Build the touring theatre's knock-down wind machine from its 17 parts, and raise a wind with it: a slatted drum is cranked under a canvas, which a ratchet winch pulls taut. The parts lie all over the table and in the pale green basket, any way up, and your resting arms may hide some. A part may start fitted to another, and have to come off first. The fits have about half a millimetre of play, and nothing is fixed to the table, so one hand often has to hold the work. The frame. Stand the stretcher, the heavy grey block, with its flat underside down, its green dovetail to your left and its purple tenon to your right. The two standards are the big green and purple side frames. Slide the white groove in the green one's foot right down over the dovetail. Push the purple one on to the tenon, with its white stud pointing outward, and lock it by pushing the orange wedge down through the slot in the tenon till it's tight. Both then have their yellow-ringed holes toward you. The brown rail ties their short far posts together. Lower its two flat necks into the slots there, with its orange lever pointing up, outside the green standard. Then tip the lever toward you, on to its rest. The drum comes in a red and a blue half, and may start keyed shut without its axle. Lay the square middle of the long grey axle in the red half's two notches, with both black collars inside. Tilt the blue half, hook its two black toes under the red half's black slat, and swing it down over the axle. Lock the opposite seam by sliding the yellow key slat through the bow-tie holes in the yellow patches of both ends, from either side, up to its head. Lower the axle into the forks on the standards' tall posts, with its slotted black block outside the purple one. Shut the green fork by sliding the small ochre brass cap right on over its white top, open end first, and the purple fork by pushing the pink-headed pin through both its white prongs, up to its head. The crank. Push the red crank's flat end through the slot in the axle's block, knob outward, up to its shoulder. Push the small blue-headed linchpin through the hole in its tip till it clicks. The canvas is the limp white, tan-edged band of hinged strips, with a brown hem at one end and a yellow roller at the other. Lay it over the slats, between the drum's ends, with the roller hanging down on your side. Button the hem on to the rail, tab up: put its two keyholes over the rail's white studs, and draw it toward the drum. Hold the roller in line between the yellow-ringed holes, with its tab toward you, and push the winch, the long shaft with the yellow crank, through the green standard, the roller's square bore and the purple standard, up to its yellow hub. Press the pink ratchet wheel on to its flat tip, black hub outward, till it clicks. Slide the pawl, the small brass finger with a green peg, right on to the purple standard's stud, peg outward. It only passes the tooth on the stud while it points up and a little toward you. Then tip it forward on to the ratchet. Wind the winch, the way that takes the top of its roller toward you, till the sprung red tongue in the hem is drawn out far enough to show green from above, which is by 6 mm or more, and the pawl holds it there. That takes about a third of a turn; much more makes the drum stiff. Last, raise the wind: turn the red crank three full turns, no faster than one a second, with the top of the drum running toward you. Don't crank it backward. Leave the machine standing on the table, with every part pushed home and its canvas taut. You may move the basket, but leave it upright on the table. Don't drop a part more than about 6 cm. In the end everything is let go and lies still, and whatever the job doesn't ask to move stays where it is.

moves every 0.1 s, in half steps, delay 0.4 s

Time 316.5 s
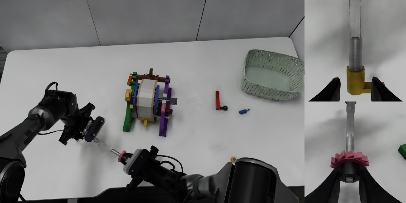C564 R476708297427550547554500584019 L444702319501600499447499415031

R500500497455496528490 L495440467491428474500
R502504493453496528490 L500460469488426474500
R501504492453494528490 L501478473486426475500
R501508492451494526490 L500498476482426476500
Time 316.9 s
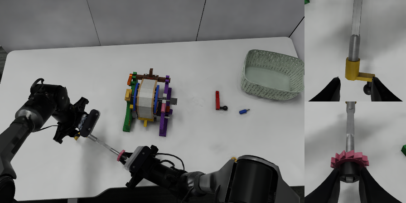C564 R476707298424549543554512583019 L443691318506600499460501409031

R502512490451494526490 L500508476479428476500
R502512490453494525490 L501510480478428474519
R503510492451496526490 L503508482478428474519
R502508493467496517490 L503506485478428474509
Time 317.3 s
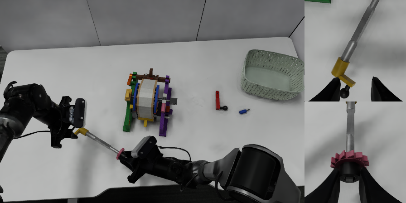C564 R475706298415543529548546575019 L442684313522597499504498400031

R500506494484498509490 L502504487479428476500
R500506497 L502504493478428474500
R502508499 L502502496478428474500
R502508499 L500502500479428473500
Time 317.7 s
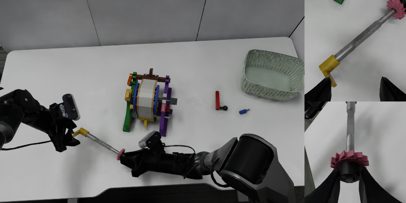C564 R475706297409536518539569560019 L441685310536593500541484410049

R502508499 L498500501479428473500
R502508499 L495498504479428473500
R502504499 L494498508478428474500
L492498509477428473500
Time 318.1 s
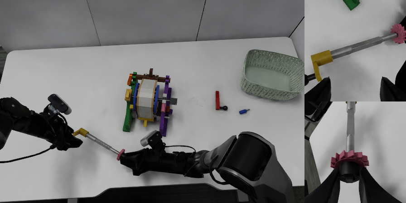C564 R475706297408535518538571559019 L441686309547588504566468432050

L491498511478428471500
L489496512477430470500
L485496513478430469500
L482504516477430470500
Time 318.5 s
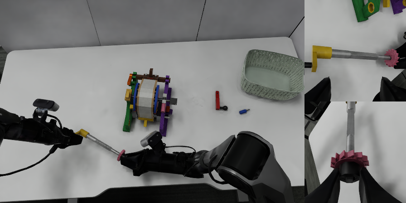C564 R475707296408536517538571559019 L441685308556582514580451466050

L480512517475430468500
L477532520473432468500
L474548519471432469500
L469566516467434471500
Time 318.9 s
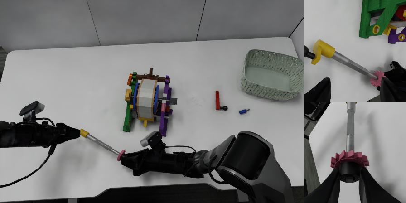C564 R475707296408536517538571559019 L439684310562573529574434508050

L467576510464434473500
L475556505474454482500
L486532502484474490500
L494516500492488497500
